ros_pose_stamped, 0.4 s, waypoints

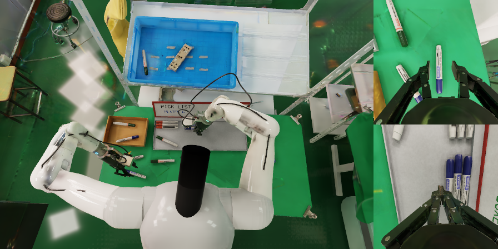R 415 -51 51, 4 21 -98, 100 0 4, 0. L 165 294 78, -28 -43 -86, -95 28 17, 46. Camera 32 10 1247, 33 -1 -94, 1 -100 1
right_pose: {position: {x: 0.4149, y: -0.0515, z: 0.0513}, orientation: {x: -0.703, y: -0.703, z: -0.089, w: 0.059}}
right_gripper: {position: 0.0000}
left_pose: {position: {x: 0.1653, y: 0.2940, z: 0.0784}, orientation: {x: 0.595, y: -0.757, z: 0.086, w: 0.255}}
left_gripper: {position: 0.0462}

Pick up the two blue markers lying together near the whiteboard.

right_pose: {position: {x: 0.4148, y: -0.0518, z: 0.0513}, orientation: {x: -0.703, y: -0.703, z: -0.089, w: 0.058}}
left_pose: {position: {x: 0.1622, y: 0.2868, z: 0.0700}, orientation: {x: 0.596, y: -0.757, z: 0.086, w: 0.254}}
left_gripper: {position: 0.0318}
